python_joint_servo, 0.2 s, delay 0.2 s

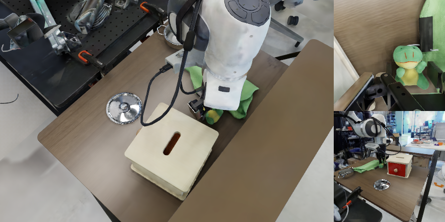R joints 5 46 -8 -98 7 144 7, 661 -17 26, -1 0 -100, 21 98 0, 55. Camera 785 -318 629, -30 33 -89, 73 68 0
arm.servo_j([0.092, 0.807, -0.131, -1.710, 0.126, 2.511, 0.114])
arm.gripper.move(0.055)

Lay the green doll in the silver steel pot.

arm.servo_j([0.079, 0.807, -0.119, -1.715, 0.124, 2.529, 0.094])
arm.gripper.move(0.014)
